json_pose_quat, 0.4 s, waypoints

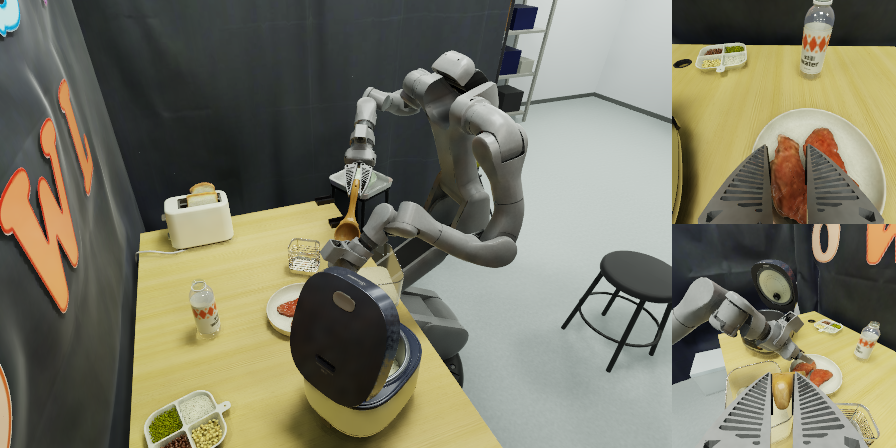R 281 -27 298, 42 77 -48, 88 -48 0, 27. L 500 180 82, 70 1 -71, 3 -100 1, 49. Camera 722 1017 953, -28 -78 -56, -94 34 0
{"right": {"position": [0.281, -0.027, 0.298], "rotation": [0.259, -0.740, -0.437, -0.440], "gripper": 0.027}, "left": {"position": [0.500, 0.180, 0.082], "rotation": [0.000, -0.926, -0.014, -0.378], "gripper": 0.049}}

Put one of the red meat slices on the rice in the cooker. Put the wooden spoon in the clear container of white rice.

{"right": {"position": [0.240, 0.008, 0.270], "rotation": [0.293, -0.708, -0.459, -0.449], "gripper": 0.000}, "left": {"position": [0.493, 0.179, 0.064], "rotation": [0.019, -0.930, -0.053, -0.362], "gripper": 0.059}}
